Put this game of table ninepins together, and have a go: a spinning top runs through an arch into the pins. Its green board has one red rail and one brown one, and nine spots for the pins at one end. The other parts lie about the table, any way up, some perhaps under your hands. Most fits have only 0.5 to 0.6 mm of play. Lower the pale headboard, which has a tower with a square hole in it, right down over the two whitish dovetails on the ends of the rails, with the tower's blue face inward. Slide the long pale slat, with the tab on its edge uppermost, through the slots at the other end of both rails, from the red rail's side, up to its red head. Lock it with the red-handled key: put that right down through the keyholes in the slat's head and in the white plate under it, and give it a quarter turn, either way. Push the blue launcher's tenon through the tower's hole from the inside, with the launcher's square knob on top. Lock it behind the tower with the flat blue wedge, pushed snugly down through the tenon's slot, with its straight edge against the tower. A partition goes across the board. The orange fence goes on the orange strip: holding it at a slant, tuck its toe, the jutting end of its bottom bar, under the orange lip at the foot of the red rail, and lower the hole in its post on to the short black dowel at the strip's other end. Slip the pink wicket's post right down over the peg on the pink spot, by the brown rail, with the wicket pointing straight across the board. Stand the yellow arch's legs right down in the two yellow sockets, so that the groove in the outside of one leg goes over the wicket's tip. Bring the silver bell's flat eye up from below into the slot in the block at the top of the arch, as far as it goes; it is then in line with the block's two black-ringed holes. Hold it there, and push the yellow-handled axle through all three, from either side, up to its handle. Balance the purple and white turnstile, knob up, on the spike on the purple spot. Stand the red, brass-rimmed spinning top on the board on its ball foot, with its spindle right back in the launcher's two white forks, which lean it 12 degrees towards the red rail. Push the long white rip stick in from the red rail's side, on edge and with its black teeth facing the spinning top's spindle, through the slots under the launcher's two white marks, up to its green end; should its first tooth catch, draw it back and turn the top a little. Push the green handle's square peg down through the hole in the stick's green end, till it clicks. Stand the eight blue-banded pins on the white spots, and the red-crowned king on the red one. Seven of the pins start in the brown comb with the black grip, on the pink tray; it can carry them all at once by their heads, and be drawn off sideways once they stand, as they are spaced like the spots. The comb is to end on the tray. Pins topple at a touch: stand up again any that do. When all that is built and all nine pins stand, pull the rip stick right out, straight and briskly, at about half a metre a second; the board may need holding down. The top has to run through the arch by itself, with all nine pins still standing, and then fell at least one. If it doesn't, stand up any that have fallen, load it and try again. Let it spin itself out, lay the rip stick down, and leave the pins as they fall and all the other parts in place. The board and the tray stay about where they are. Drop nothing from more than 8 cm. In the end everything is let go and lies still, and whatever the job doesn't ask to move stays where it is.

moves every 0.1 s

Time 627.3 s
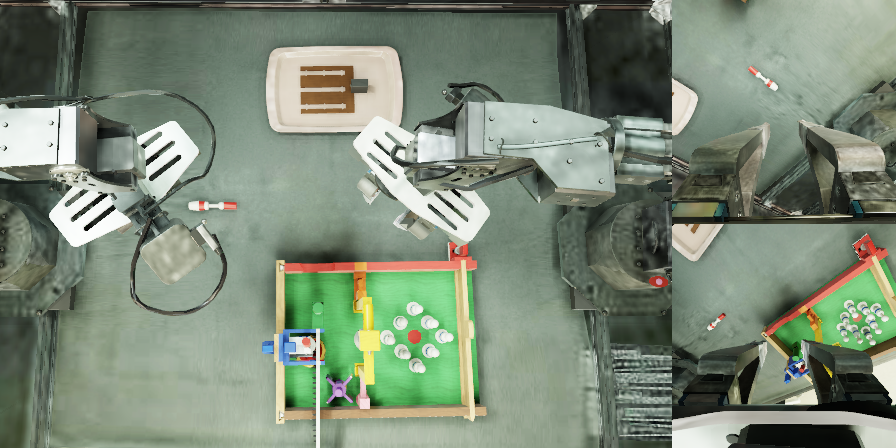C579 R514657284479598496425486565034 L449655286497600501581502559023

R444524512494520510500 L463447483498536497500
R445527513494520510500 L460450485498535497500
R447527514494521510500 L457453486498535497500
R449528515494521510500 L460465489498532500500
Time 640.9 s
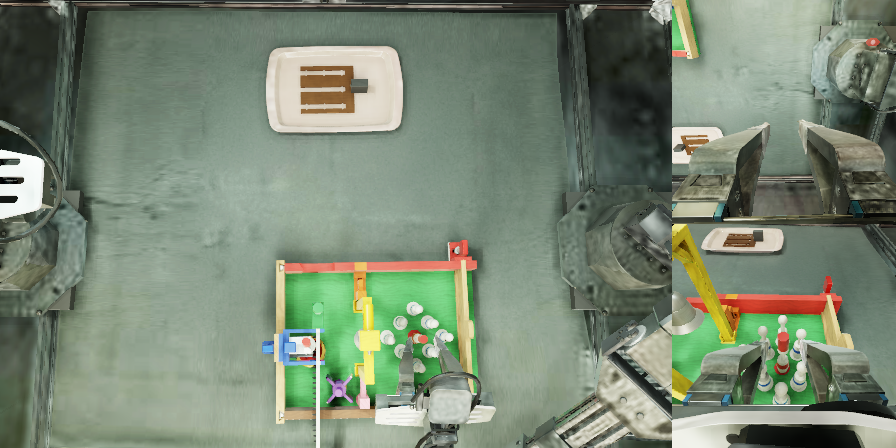C579 R534697246500548588400503498032 L427634279498600500600502500023

R500498500
R499497500
R499497500
R498498499
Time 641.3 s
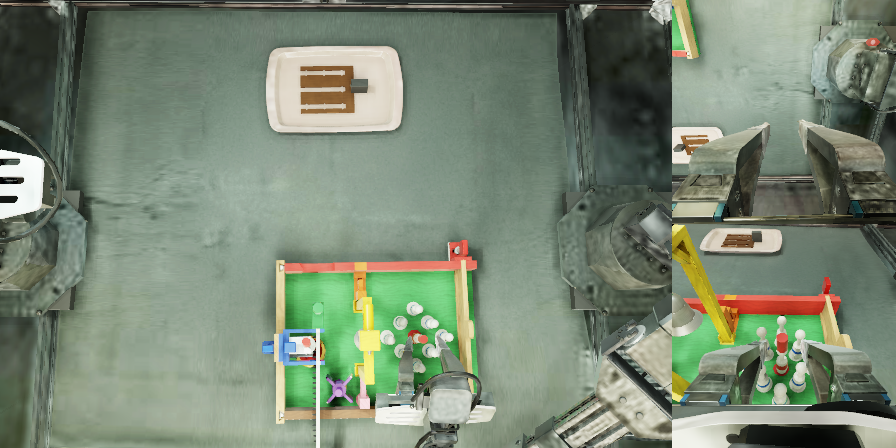C579 R534696246500548588400503499033 L427634279498600500600502500023

R499498499
hold
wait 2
R499484492499500502500
R498468485498500503500
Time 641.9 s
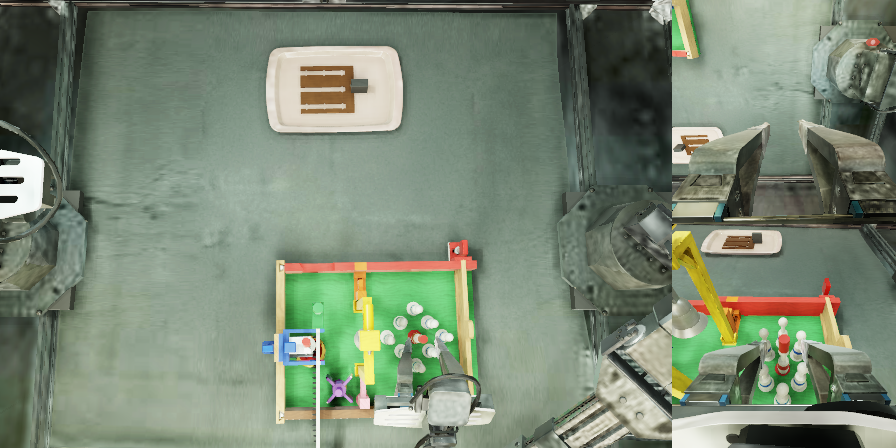C579 R533694245501548588400503500033 L427634279498600500600502500023

R500453496493504500500
R503446510488507497500
R508447526483510494500
R513451538481512493500
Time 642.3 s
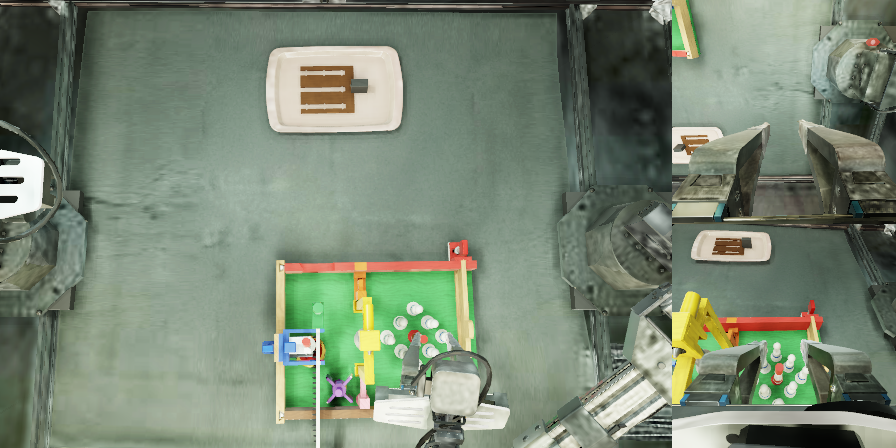C579 R534677249511560579401509507033 L427634279498600500600502500023

R518453540479510494500
R523456539478509494500
R527458536477507496500
R530460535476506498500
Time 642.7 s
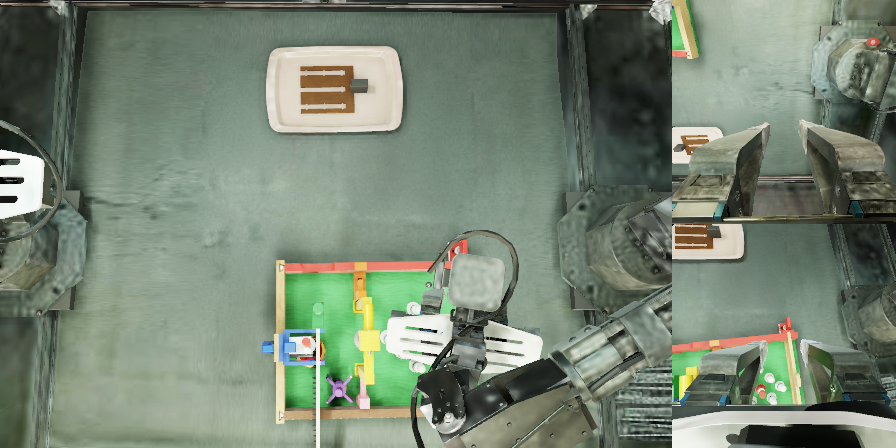C579 R540662261522576561402518513033 L427634279498600500600502500023

R535462533476504501500
R538465531476503502500
R541467526476501505500
R543470523476500507500
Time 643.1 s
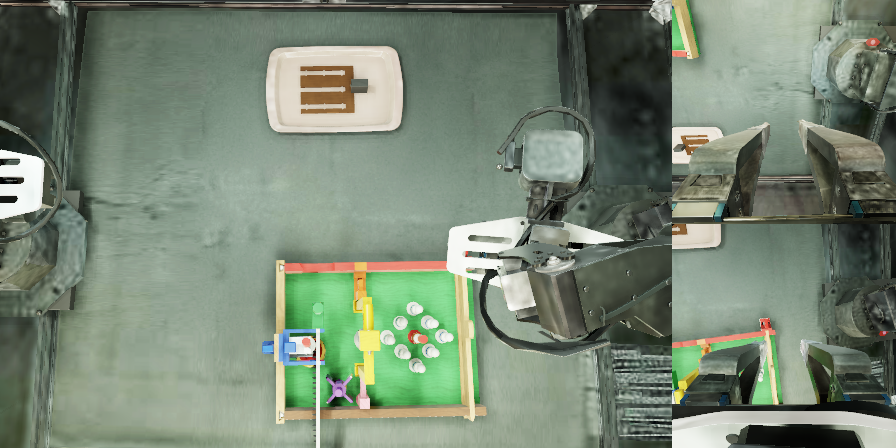C579 R552647273521592534402519510033 L427634279498600500600502500023

R546472517478498510500
R547475513479497511500
R541480505482495512500
R534485500485494511500
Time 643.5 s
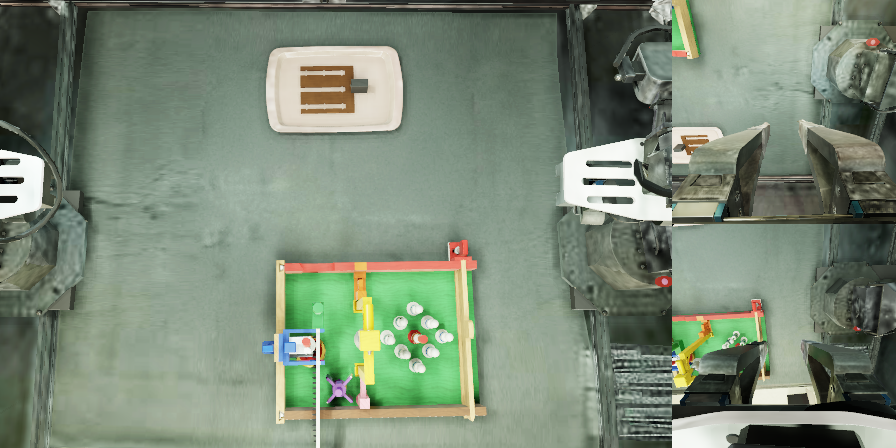C579 R570634279503600506400503502033 L427634279498600500600502500023

R518495497491496506500
R505502497496498501500
R498507497
R496507498499499497500
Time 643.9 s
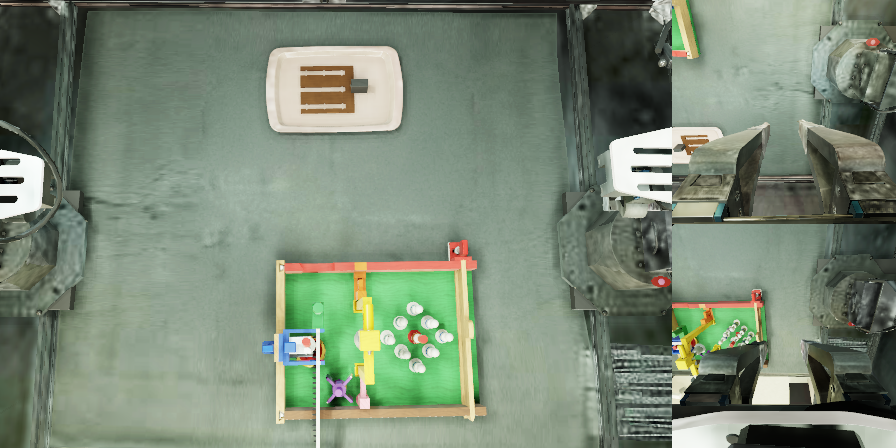C579 R574631279498600501400498500033 L427634279498600500600502500023

R495507498499499497500
R495507498499499497500
R496506499
R497504499
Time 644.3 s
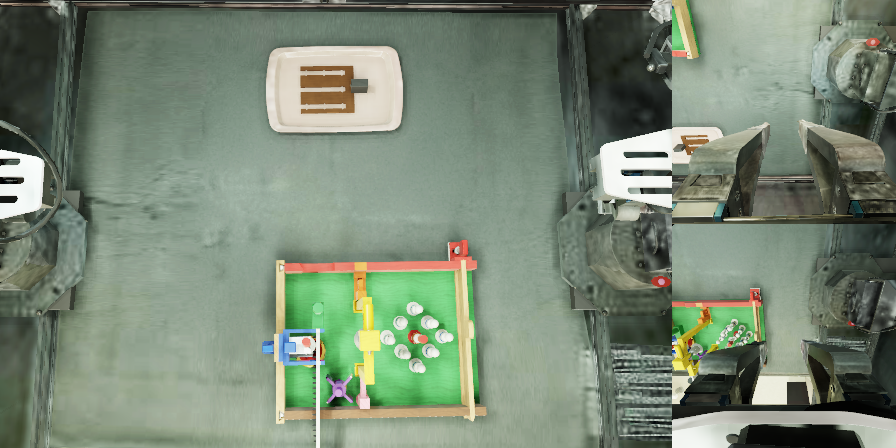C579 R573633279500600500400500499033 L427634279498600500600502500023

R498502500
hold
hold
hold
hold
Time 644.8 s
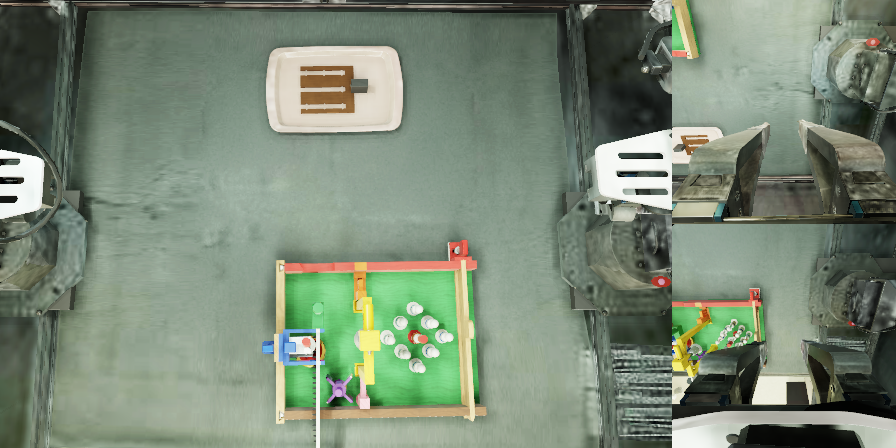C579 R573633279500600500400500499033 L427634279498600500600502500023

L514504495500500500476
L528508491500500501476
L543512483500501501489
L551514478
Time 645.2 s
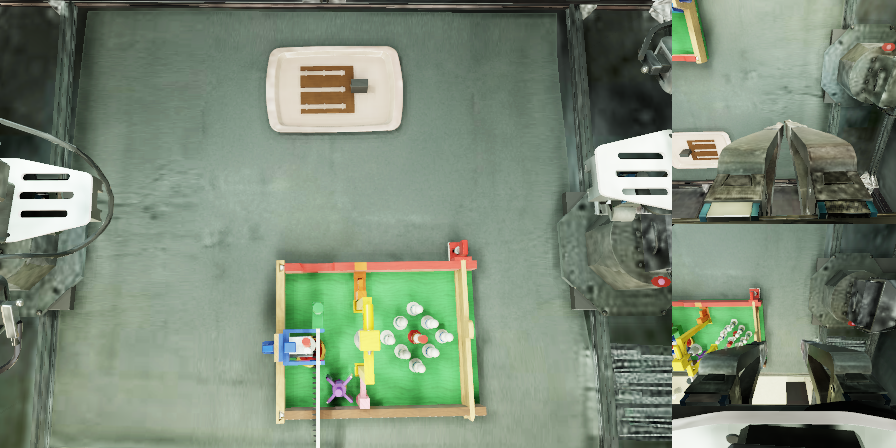C579 R573633279500600500400500499033 L437637275496600500600504500000

R485502498500492500505 L554518473
R470504496501484500505 L553520470
R454508495501475501500 L550522467
R445511494501469502500 L548524466
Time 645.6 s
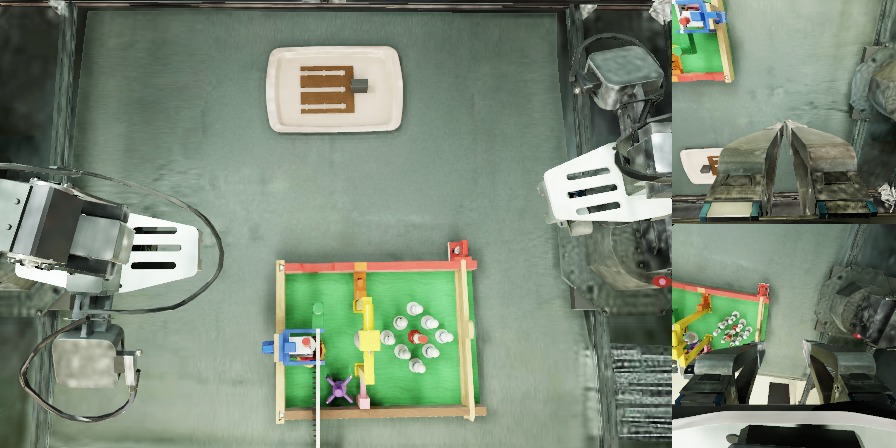C579 R562637278502600501403502476037 L456646266495600501600505500000

R441515494500466502500 L545526464
R440518493500465502500 L543528463500500497500
R442521492500465503500 L539530460499500497500
R443522490500465504500 L536531459499500497500
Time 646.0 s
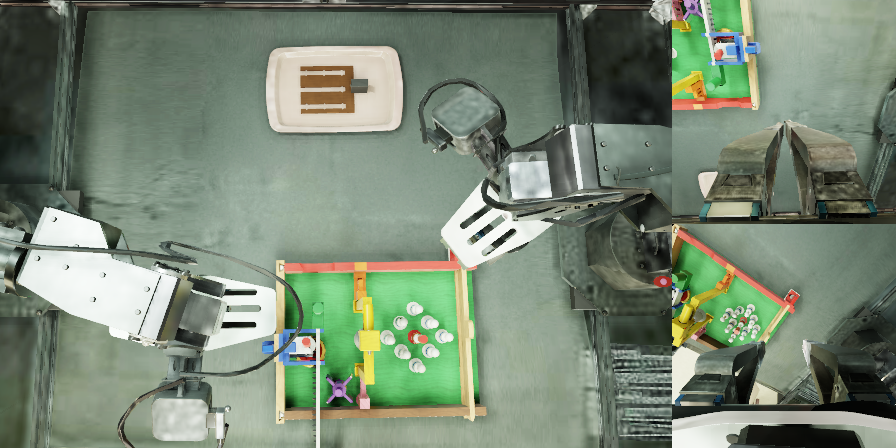C579 R542647275503600501423503436037 L471658253495600501600505500000

R445524489500466504500 L532532459
R446526488500466504500 L529533458499500497500
R448528487500466504500 L526535457499500497500
R449530487500466504500 L524536457499500497500
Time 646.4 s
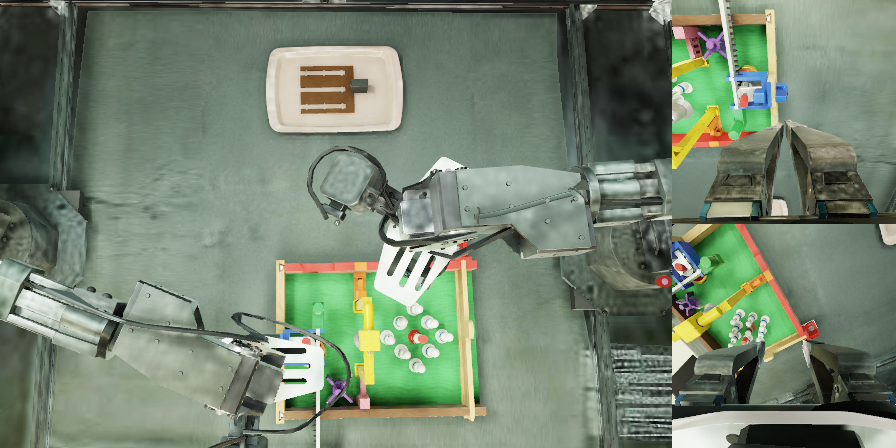C579 R525661272503600501458502409037 L482673239495600501600505500000

R452530487500467504500 L521537458499500497500
R455529487500469504500 L518538458499500497500
R464523490500473505500 L514538460499500497500
R471517493500476505500 L512537462499499496500
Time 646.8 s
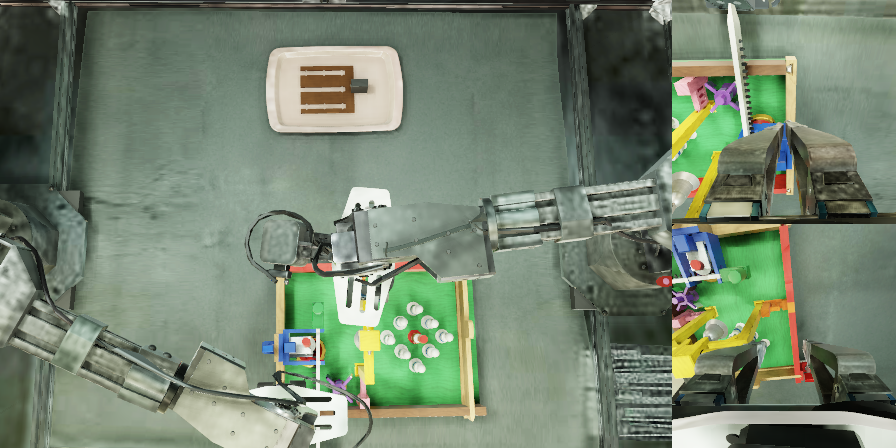C579 R512675269504600501495502400037 L487691225495600502600505501000

R481503496499486505500 L506535473499499497500
R489493496499495505500 L502534483499500499500
R493487497499499505500 L504519491498500497500
R494485497499500505500 L506508494498499495500
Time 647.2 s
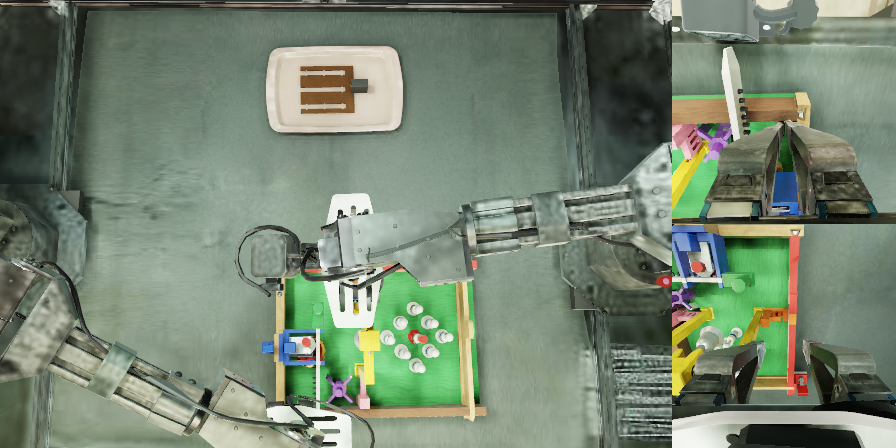C579 R510679269503600502503501400037 L489703219496600501600504501000

R494485497499500505500 L505498496498499495500
R495485497499500505500 L502495498499500497500
R496486497500500504500 L499493499
R498488498500500504500 L499492499
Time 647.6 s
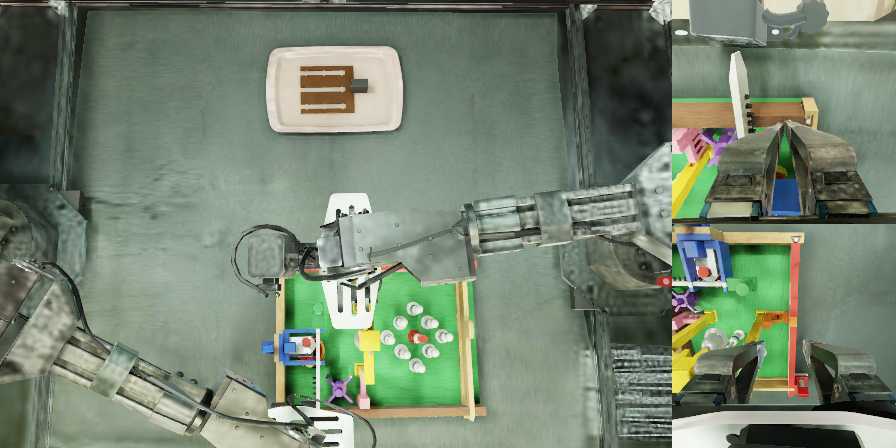C579 R509677268501600501503501400037 L490704219498600500600502502000

R499492498 L499492499
R500496500 L499492499
L500492499
L500492499
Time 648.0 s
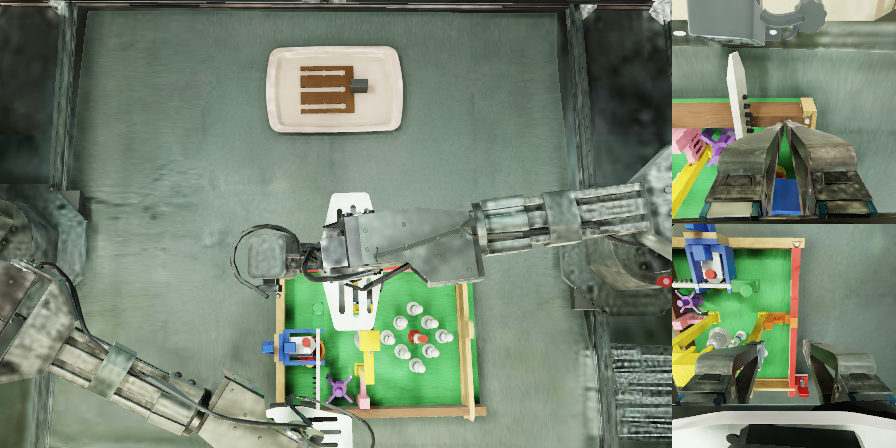C579 R508675268499600501503501400037 L490704219498600501600502501000

L500493499
L500495500
L501498500
hold
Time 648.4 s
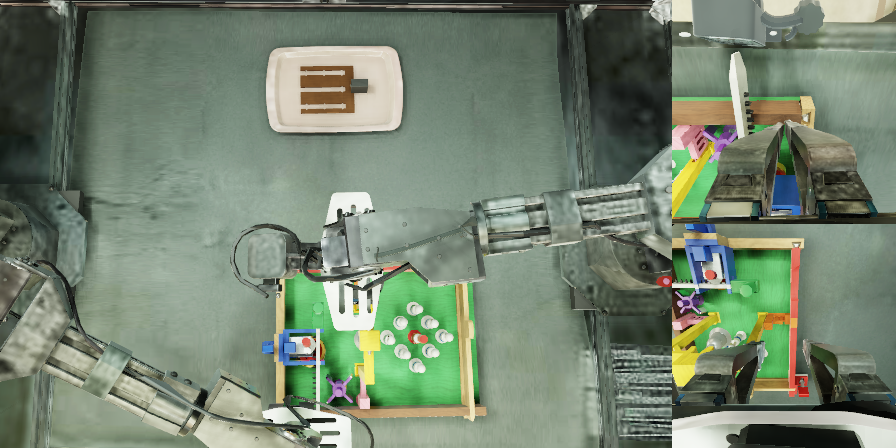C579 R508675268498600501503501400037 L490703219499600500600501501000

hold
L500501500
L500503500
L500504500
L501504500
L501504500
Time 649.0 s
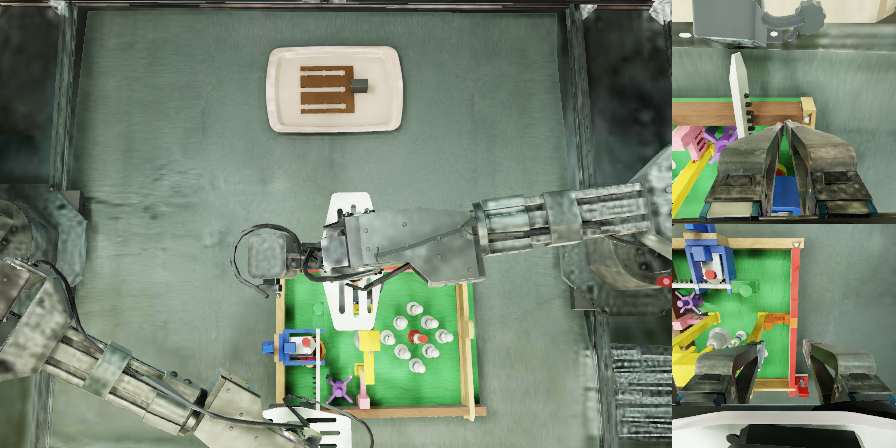C579 R508675268499600501503501400037 L490703218499600500600501501000

L500505500
L500506501
L500507501
L498510502501500502500
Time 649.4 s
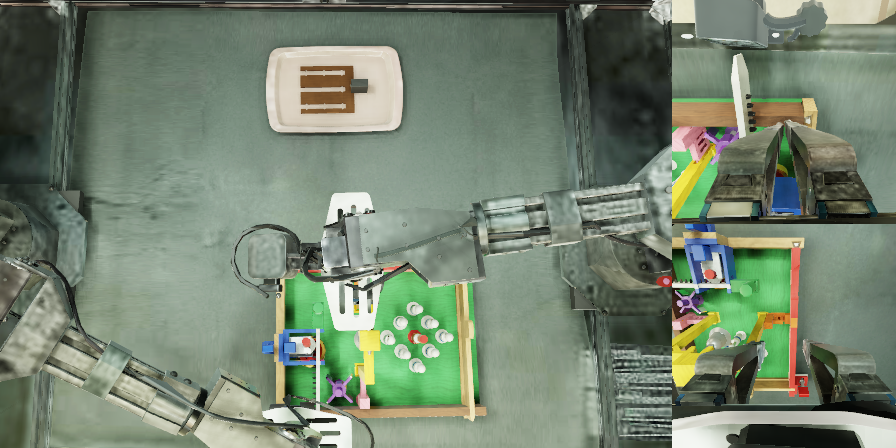C579 R508675268499600501503501400037 L490703218500600500600500501000

L497512503
L496512503
L496514503502500503500
L496514504502500503500
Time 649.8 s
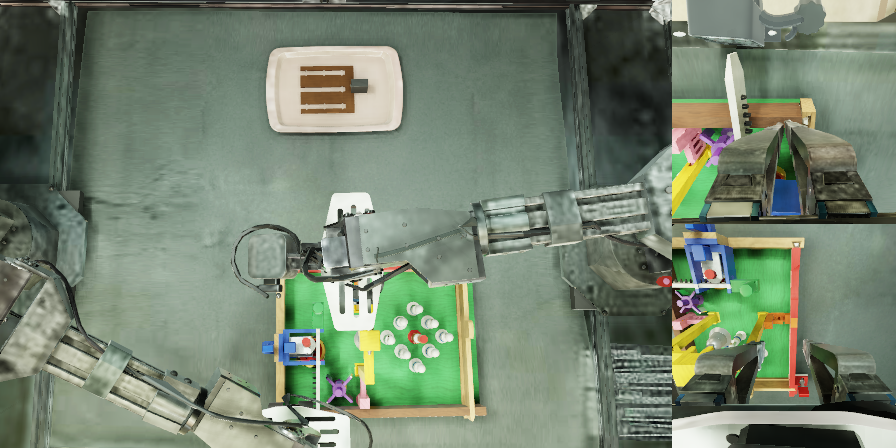C579 R508675268499600501503501400037 L490704219499600500600501501000

L495516504502499504500
L495519504502499504500
L493521505503500505500
L494520505503500505500
L494520505503500505500
L494520505502500505500
L494519505502500504500
L495519504502500504500
L494519504502500505500
L495519505502500504500
L494519505502500505500
L494519504502500505500
R491500491 L494519504503500504500
R481499482500499500500 L494519504502500504500
R472503473 L494519505502500505500
R469509470 L494520505503500505500
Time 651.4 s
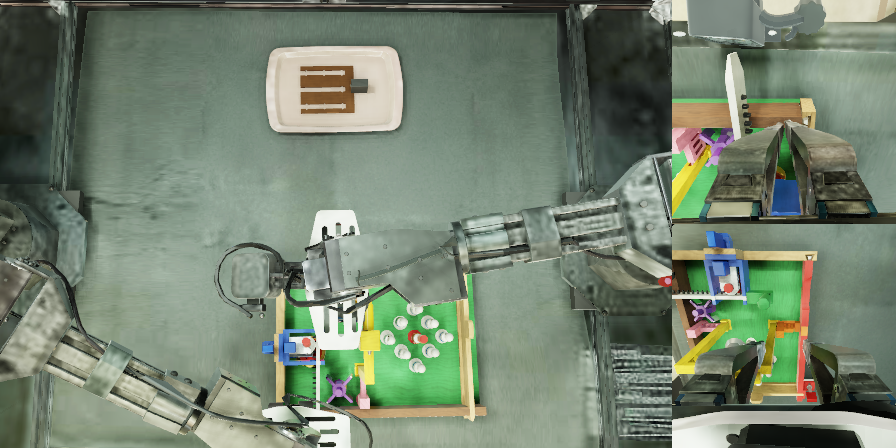C579 R503675261499600501503501400037 L490704219499600500600501501000

R478508480 L494519505503500505500
R484513488 L494519504502500504500
R486518493 L494520505502500504500
R489521496 L494519505502500505500
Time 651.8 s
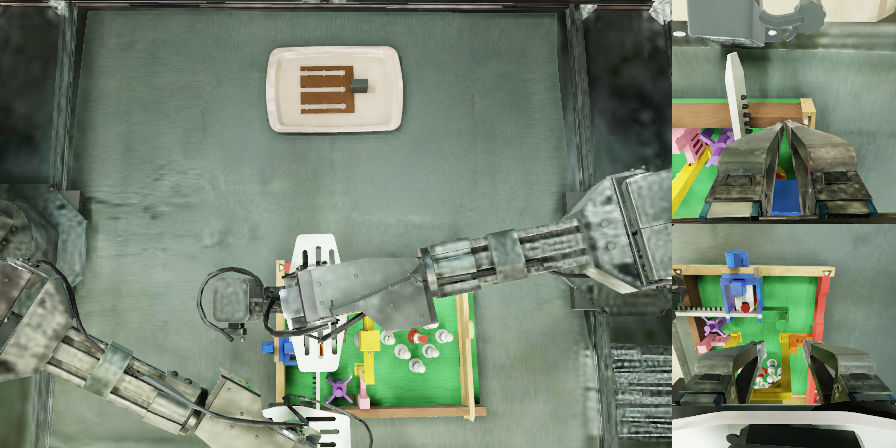C579 R499680257499600501504501400037 L490704219499600500600501501000

R492519497 L494519505502500504500
R496513499 L494519504502500504500
R499511500 L494519504502500504500
R500508500 L494520505502500505500
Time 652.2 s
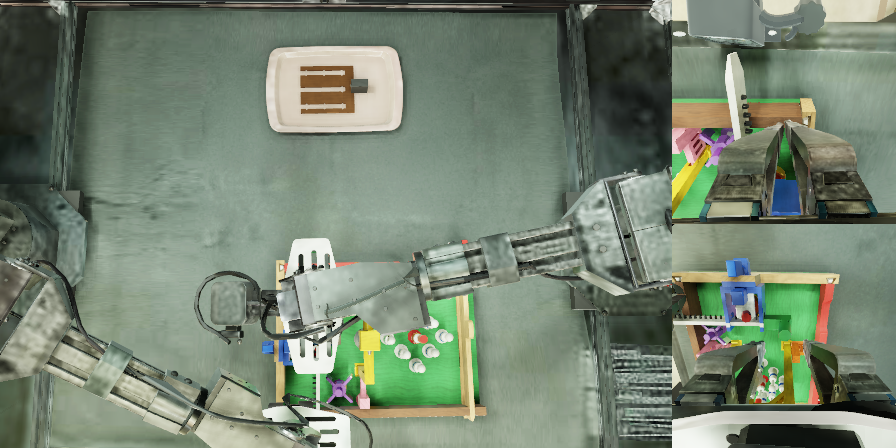C579 R497682256498600501504501400037 L490704219499600500600501501000

R500506500 L494519505502500505500
R500507500 L495519505502499504500
R499506500 L494519504502500505500
R499505501 L494519504502500504500
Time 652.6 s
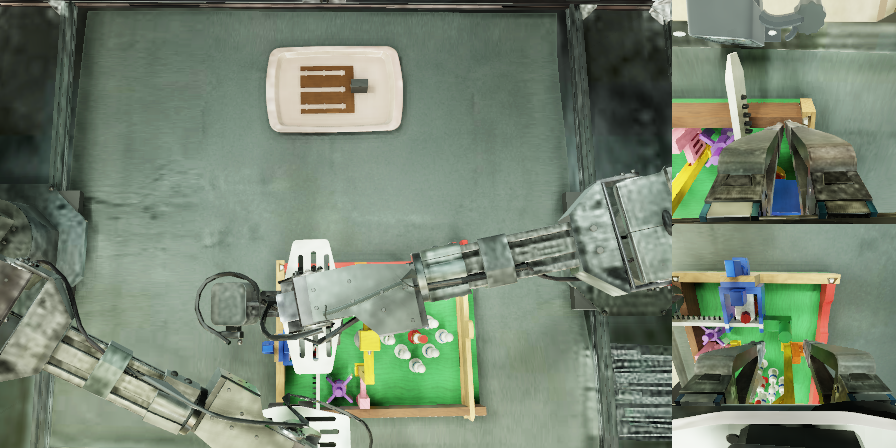C579 R497684256498600501504501400037 L490704219499600500600501501000

R500503500 L493520505503500505500
R500507500500500499500 L494519504502500504500
R501511501 L494519505502500504500
R501509500 L494519505502500504500
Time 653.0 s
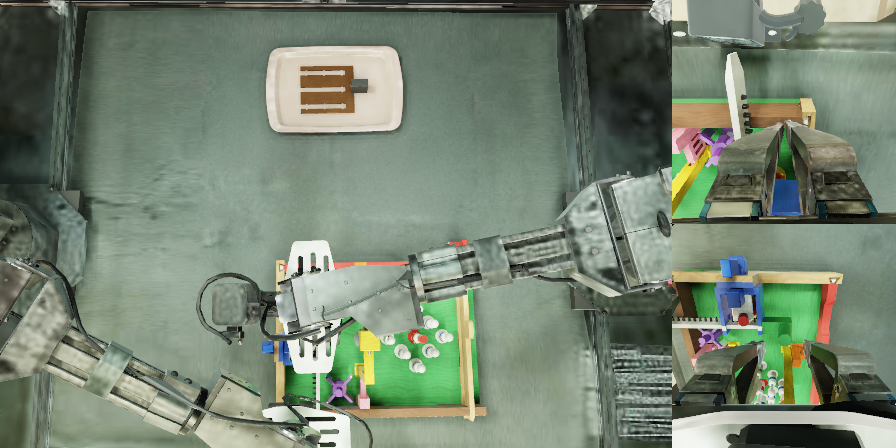C579 R497686256499600501504501400037 L490704219499600500600501501000

R500508500 L494520505502500505500
R500508500 L494519505502500505500
R499509501 L494519505502500504500
R500506500 L494519504502500505500
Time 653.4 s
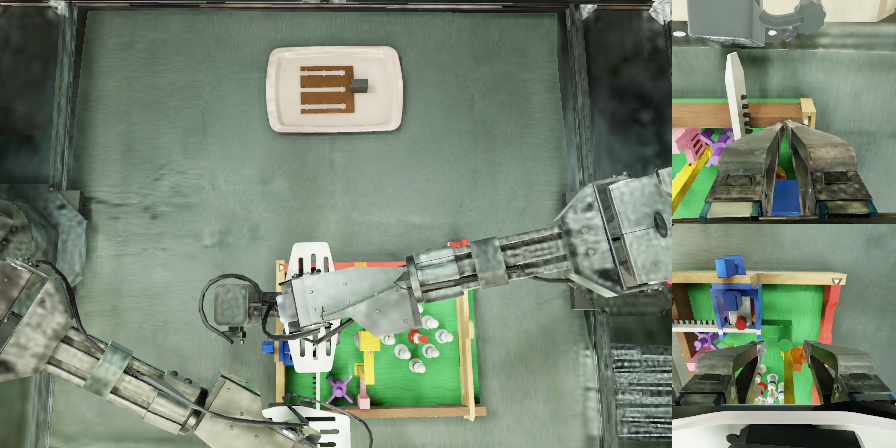C579 R497689256499600501504501400037 L490704219499600500600501501000

R500506500 L494519504502500505500
R500507500 L494519504502500505500
R500508500 L494519504502500504500
R500506500 L494519504502500504500
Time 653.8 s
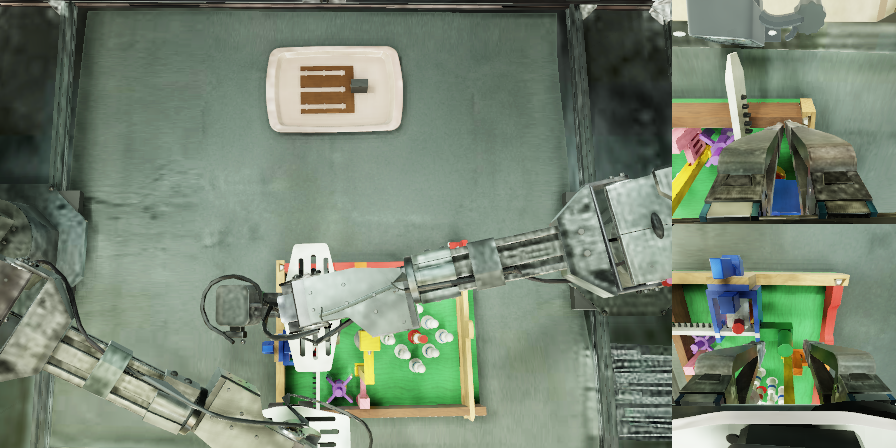C579 R497691256499600501504501400037 L490704219499600500600501501000

R500503501 L494519504502500505500
L494519505502500505500
L494519504502500505500
L494519504502500504500
L494519504502500504500
L494519504502500505500
L494519505502500505500
L494519504502500505500
R499500500500501500462 L494519504502500504500
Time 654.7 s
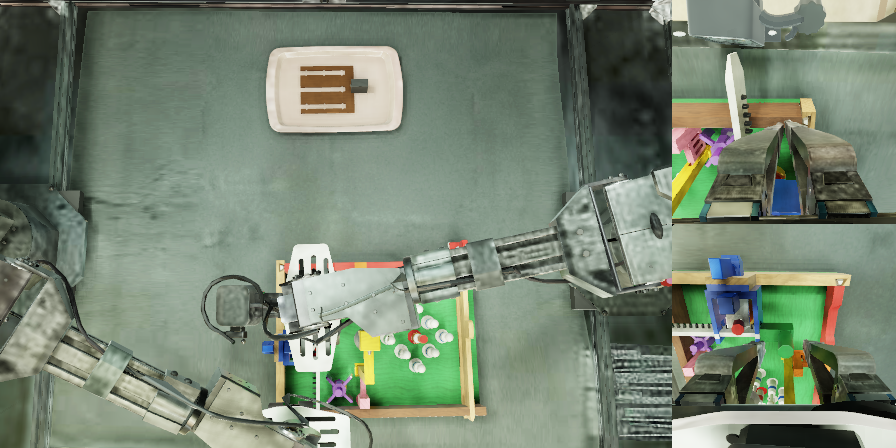C579 R497692256499600501503501400030 L490704219499600500600501501000

R499500501500501500462 L494519504502500504500
R500500501500500500477 L494519504502500505500
R500500500500500500486 L494519505502500505500
R500500500500500500487 L494519505502500505500
R499499500500500500487 L494519504502500504500
L494519504502500504500
L494519504502500505500
L494519505502500505500
L494519505503500504500
L494519504502500504500
L494519505502500505500
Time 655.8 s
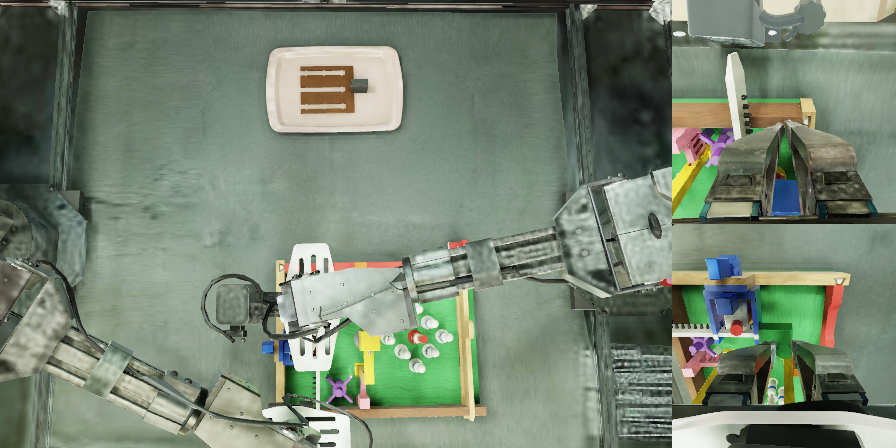C579 R497692256500600501503501400014 L490704219499600500600501501000

L494519505502500505500
L494519505502499505500
R500499503 L494519504502500504500
R499498506 L494519504502500504500
R499498507 L494519504502500505500
R500498505 L494519505502500505500
R500499505 L494519505503499504500
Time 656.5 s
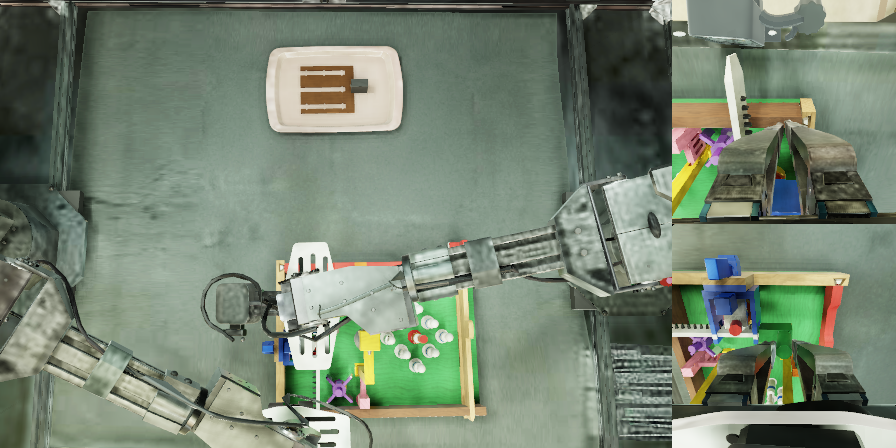C579 R497692257500600501503501400014 L490704219499600500600501501000

R500499505 L494519504502500504500
R500499505 L494519505502500505500
R500499506 L494519505502500505500
R500499505 L494519505502500505500
R501499505 L494519504502500504500
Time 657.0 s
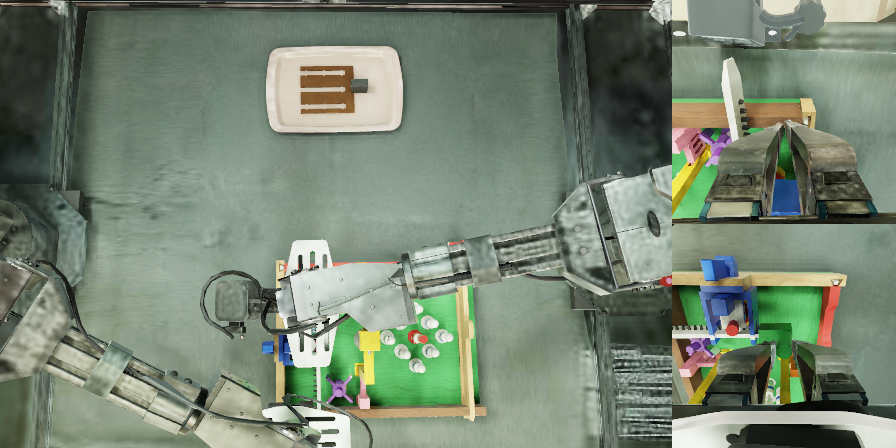C579 R497692257500600501503501400014 L490704219499600500600501501000

R500499504 L494519504502500504500
R501499502 L494519504502500505500
R501499502 L494519505502500505500
L494519504502500505500
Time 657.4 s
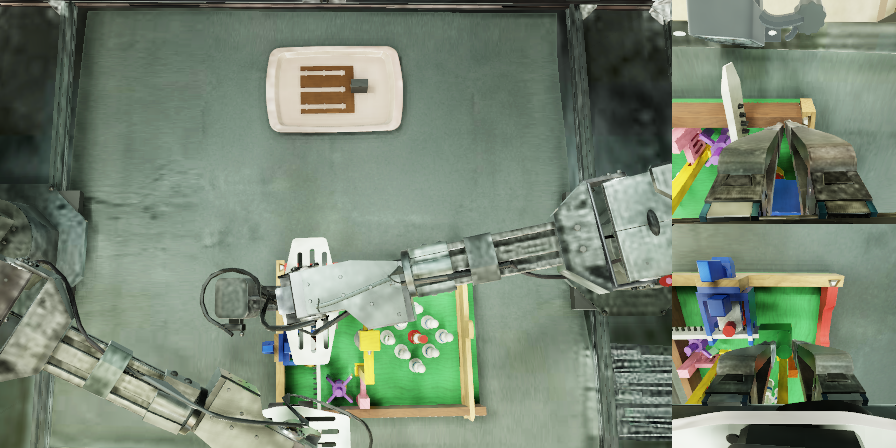C579 R497692258500600501503501400014 L490704219499600500600501501000

R501499501 L494519504502500504500
R501499501 L494519504502500504500
L494519504502500505500
R500498501 L494519505502500505500
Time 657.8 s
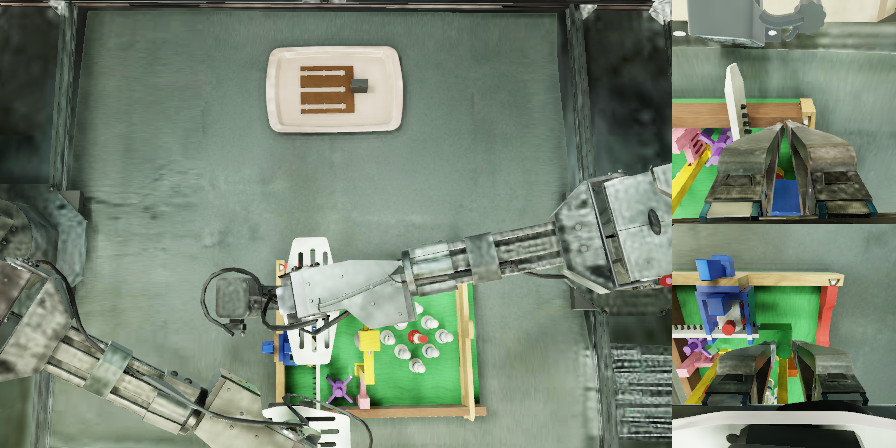C579 R497692258500600501503501400014 L490704219499600500600501501000

L494519505502500505500
L494519504502500504500
L494519504502500504500
L494519504502500505500
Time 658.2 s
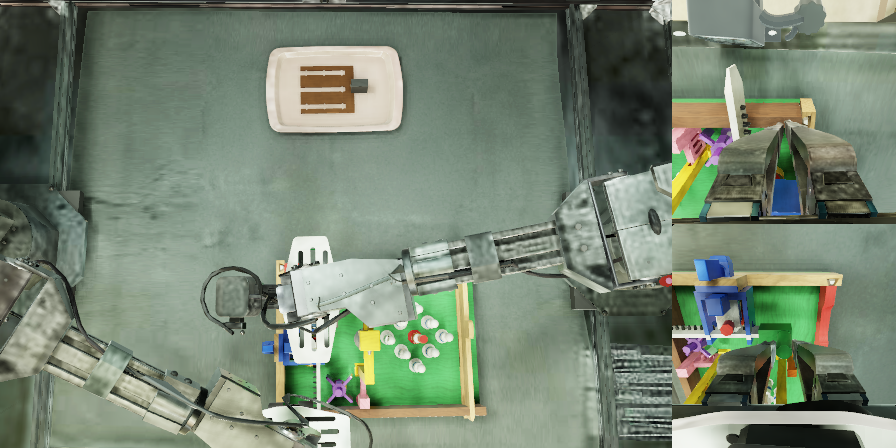C579 R497692258500600501503501400014 L490704219499600500600501501000

L495519505502500504500
L494519505503500504500
R500499517 L494519504502500505500
R501498535500501501490 L494519505502500504500
R502498578 L494519505502500505500
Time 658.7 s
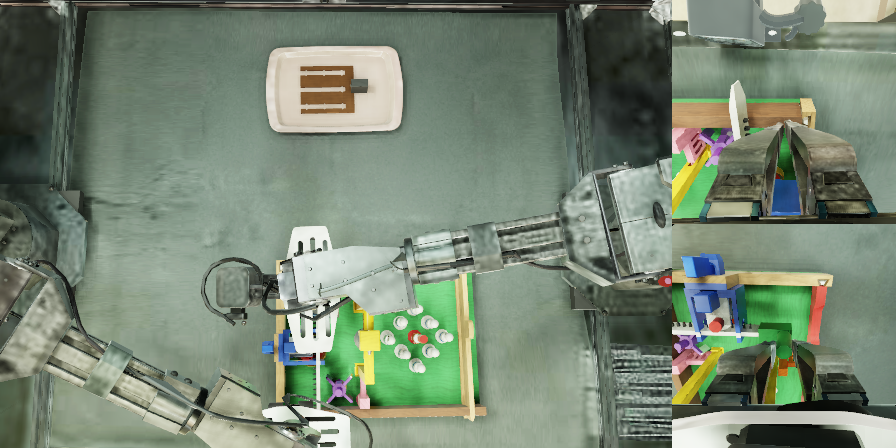C579 R497691264499600500505500400015 L490704219499600500600501501000

R503499613501504500490 L494519504502500504500
R503500645501504499490 L494519504502500504500
R504500660501503499490 L494519504502500504500
R502502611501503499490 L495519505502500504500
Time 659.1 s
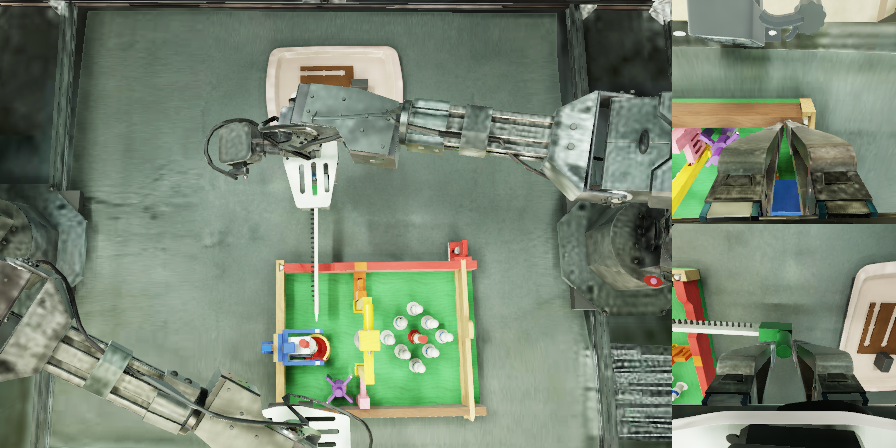C579 R497690311499600501504501400015 L490704219499600500600501501000

R501504550501503499490 L495519505502500504500
R494504501 L495519505502500504500
R491503488499497500490 L494519504502500505500
R494504493 L494519504502500504500
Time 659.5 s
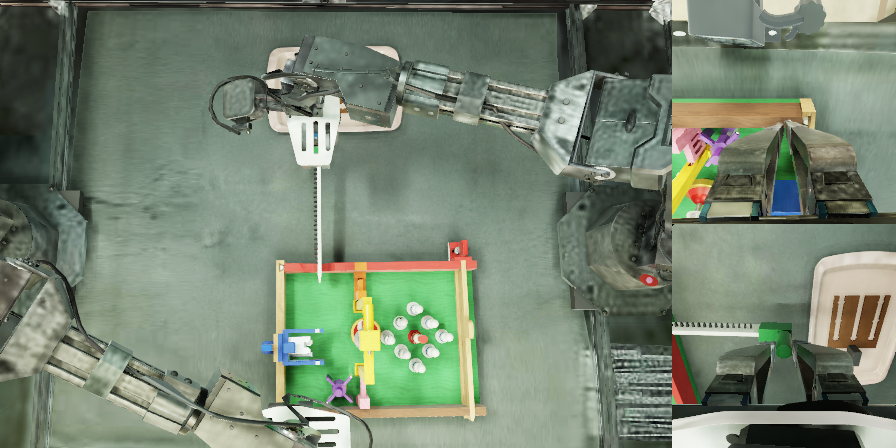C579 R497690318500600501502501400015 L490704219499600500600501501000

R496504497 L494519504502500505500
R497504498 L494519504502500505500
R498501498 L494519504502500505500
R498500498 L494519504502500504500
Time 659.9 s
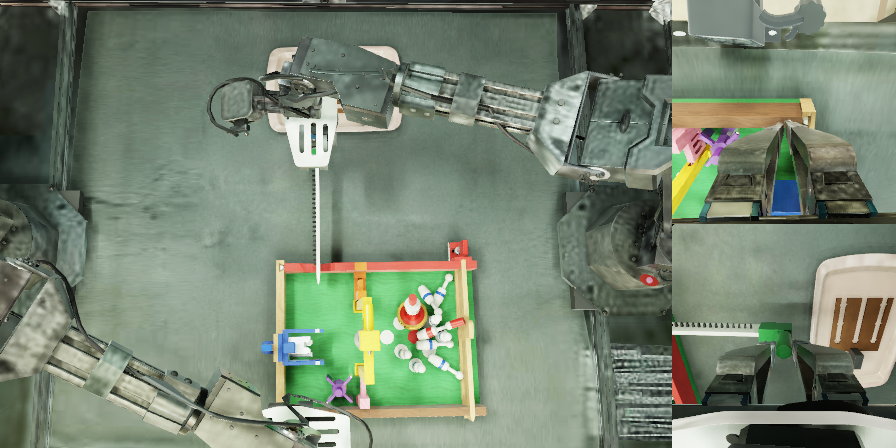C579 R497691318500600501503501400015 L490704219499600500600501501000

L494519504502500504500
L494519504502500505500
L494519505502500505500
L494519505502500505500
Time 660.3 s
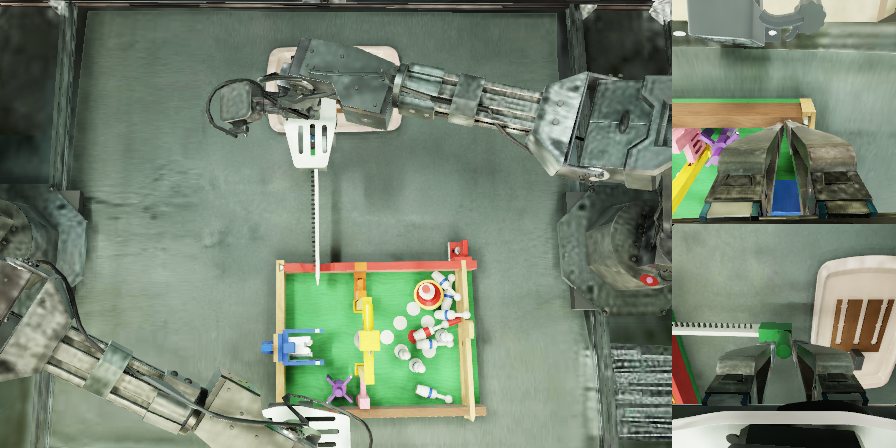C579 R496691317500600501503501400015 L490704219499600500600501501000

L494519504502500504500
L494519504502500504500
L494519504502500505500
L494519505502500505500
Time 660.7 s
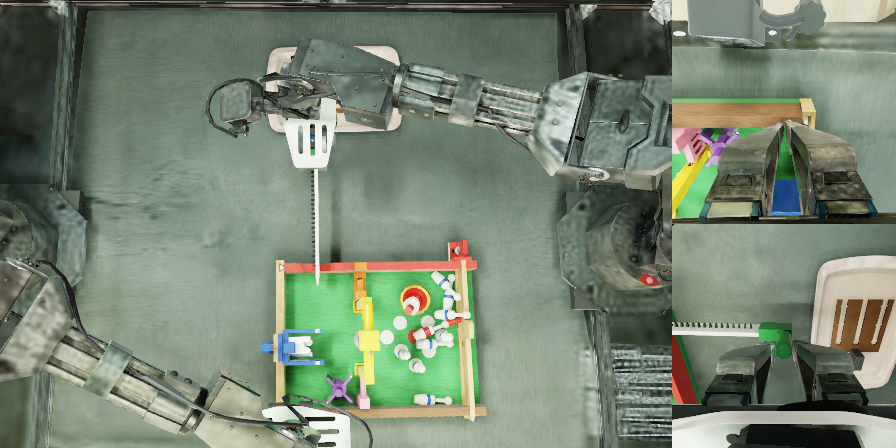C579 R496691317500600501503501400015 L490704219499600500600501501000

L494519505503500504500
R501494505500499500490 L497505503502500503500
R502489507499498500490 L498490501501500502500
R502485511498498500490 L501480500500500501500
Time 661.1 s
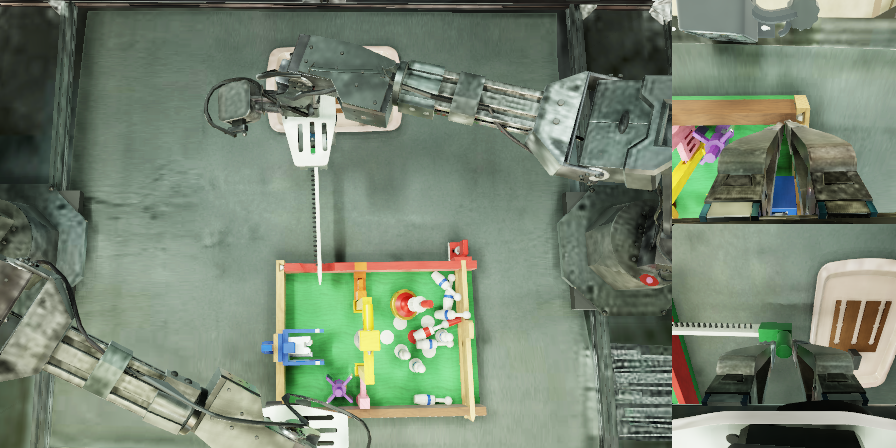C579 R496688318500600500505500400015 L488703219497600501600503502000

R503491509495496499490 L505469504
R503499505492493499490 L505461510498499498500
R504504502491491499490 L504459515
R503505499490490500490 L501462523499498499500
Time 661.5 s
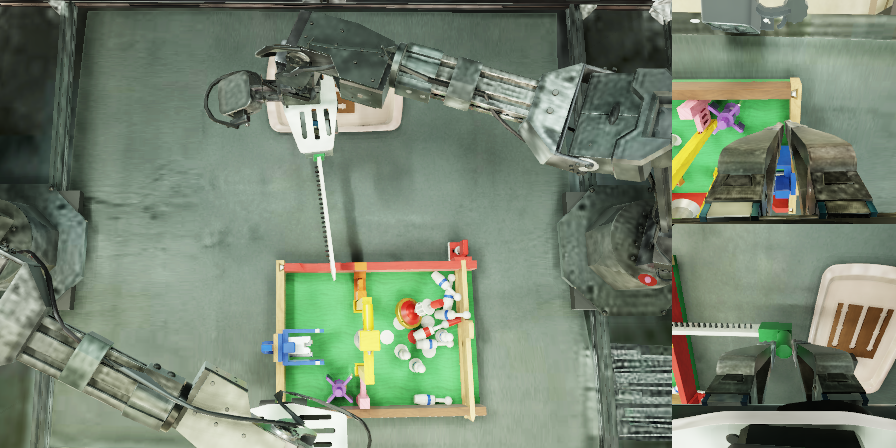C579 R497688319501600491515491402015 L488691222498600501600502502000

R502506498490489500490 L498465528500499500500
R502506498490490501490 L495470529
R502507498490490501490 L491473530
R502506497490490502490 L491473529
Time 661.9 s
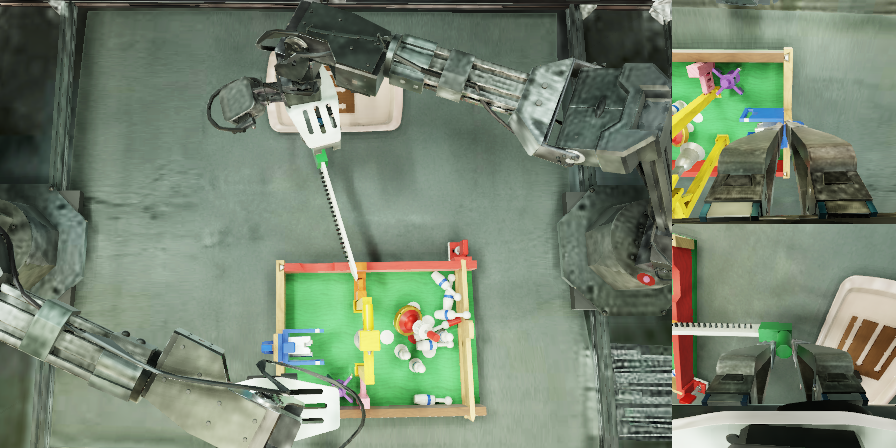C579 R497690317502598480529480406015 L485679231498600500600502502000

R502506497490490502490 L491472530
R502506498490490503490 L489473531
R501505498489490504490 L488474531
R501506498489490504490 L487475530
